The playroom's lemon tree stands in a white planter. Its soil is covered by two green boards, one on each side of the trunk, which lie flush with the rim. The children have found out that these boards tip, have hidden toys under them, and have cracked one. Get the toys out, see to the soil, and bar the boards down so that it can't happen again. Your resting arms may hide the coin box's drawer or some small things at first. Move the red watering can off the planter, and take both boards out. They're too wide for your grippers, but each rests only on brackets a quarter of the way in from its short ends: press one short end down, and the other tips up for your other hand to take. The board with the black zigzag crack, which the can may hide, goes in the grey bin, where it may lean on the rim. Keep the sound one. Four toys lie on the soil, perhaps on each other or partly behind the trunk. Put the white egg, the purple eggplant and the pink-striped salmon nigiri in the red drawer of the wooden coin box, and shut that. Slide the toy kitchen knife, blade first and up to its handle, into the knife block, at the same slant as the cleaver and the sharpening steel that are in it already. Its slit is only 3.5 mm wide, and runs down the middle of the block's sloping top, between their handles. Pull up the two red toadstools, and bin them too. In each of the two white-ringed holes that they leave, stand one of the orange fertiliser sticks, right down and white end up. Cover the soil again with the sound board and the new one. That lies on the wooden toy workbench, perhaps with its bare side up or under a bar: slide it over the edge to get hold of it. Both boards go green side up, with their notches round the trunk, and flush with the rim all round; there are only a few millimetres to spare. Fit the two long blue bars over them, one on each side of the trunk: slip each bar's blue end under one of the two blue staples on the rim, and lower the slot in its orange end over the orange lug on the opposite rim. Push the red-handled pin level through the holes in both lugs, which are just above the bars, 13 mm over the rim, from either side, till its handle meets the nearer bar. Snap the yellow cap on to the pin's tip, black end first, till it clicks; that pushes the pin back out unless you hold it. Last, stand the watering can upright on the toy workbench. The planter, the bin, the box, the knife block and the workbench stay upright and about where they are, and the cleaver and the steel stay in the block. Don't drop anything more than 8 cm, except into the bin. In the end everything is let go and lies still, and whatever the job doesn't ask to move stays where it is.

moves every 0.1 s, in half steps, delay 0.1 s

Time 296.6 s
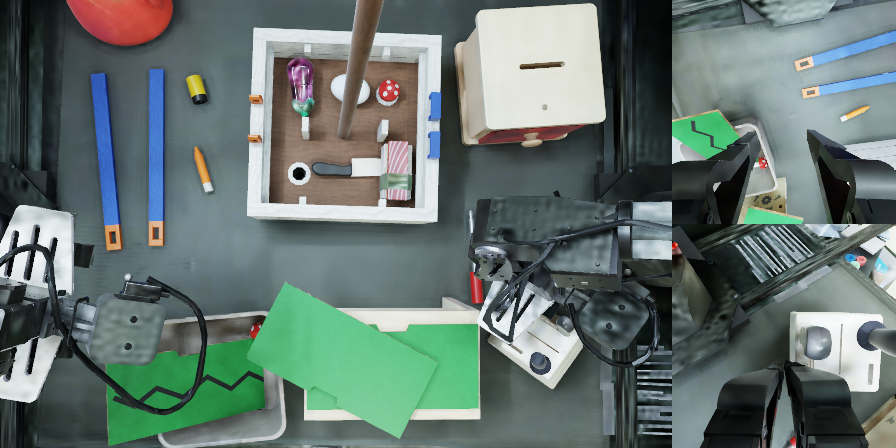C588 R569647230557571460559497580000 L437625237501600499516501599042

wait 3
R496490499
R494480500
R494478500
R490478502
R489482501
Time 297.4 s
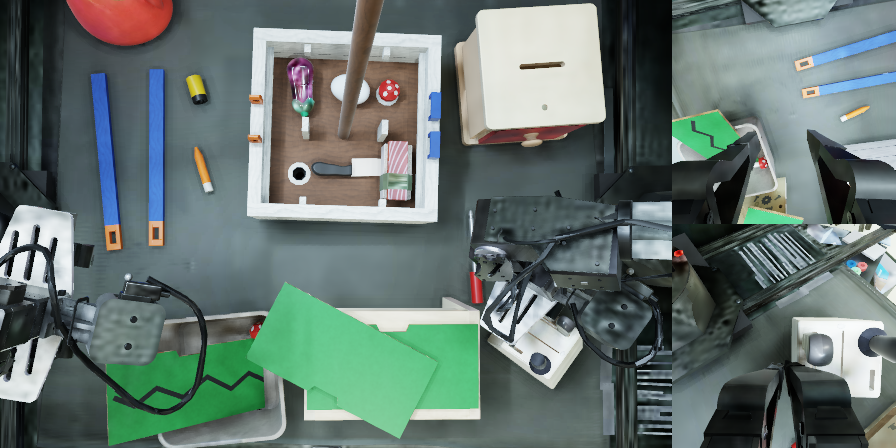C588 R569646230559570460559497581000 L437625237501600499516501599042

R490482499
R490482499
R490482499
R491490498
R497498497
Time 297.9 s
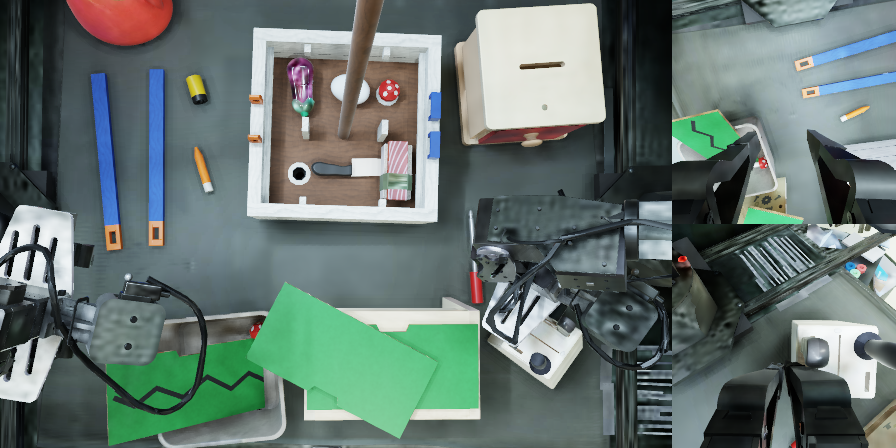C588 R569644230559570460559497581000 L437625237501600499516501599042

R496498499
R496496499
R498496499
R498496499
R498496499
R498496499
R498494499
hold
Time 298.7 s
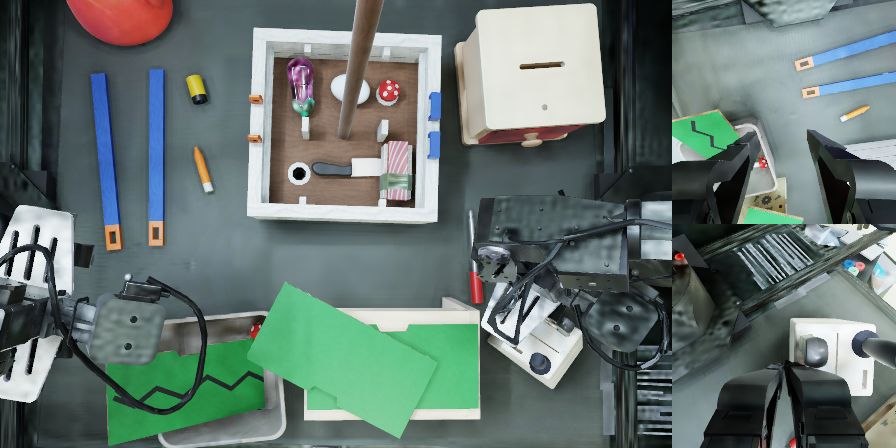C588 R569644230558571459559498581000 L437625237501600499516501599042

hold
hold
hold
R498494499
R496492499
R496494499
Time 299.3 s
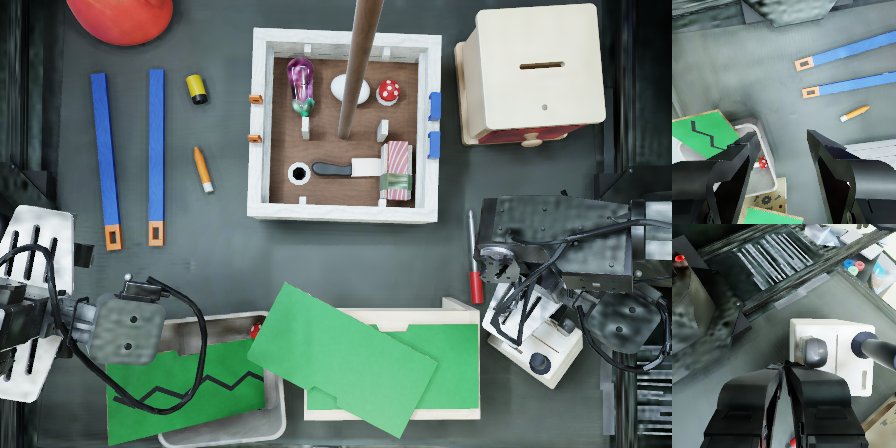C588 R569643229558571460559497580000 L437625237501600499516501599042

R494496498
R496500499
R497504500
R497504500
R497502500
hold
